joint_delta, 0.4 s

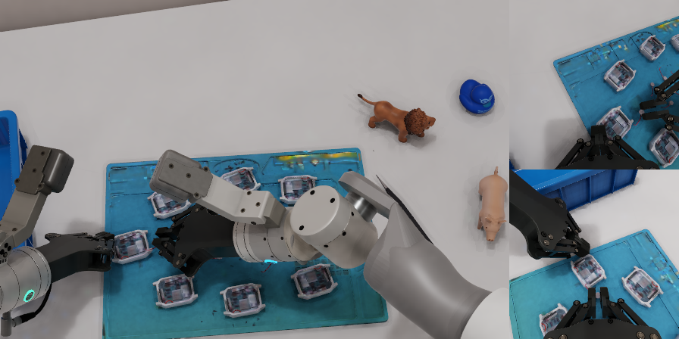R joints 39 2 -57 -46 17 17 27, 511 135 35, 33 72 -62, 91 -41 0, 6. L joints -21 33 29 -70 -36 38 -26, 524 202 24, 49 -50 -71, -48 -84 26, 0. Camera 126 76 911, 47 -7 -88, -14 -99 0

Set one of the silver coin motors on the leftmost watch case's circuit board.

R500473503508503513468498
